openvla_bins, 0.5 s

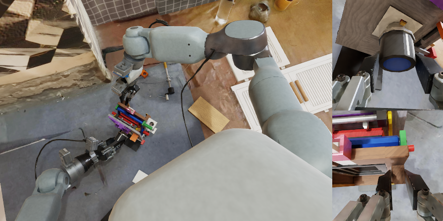R -173 -30 1043, -26 66 70, -85 -51 16, 18. L -192 122 1052, 68 -43 59, 73 27 -63, 42. Camera 1202, 0 -29 -96

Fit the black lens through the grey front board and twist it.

128 128 128 128 128 128 15 130 123 129 128 128 128 74
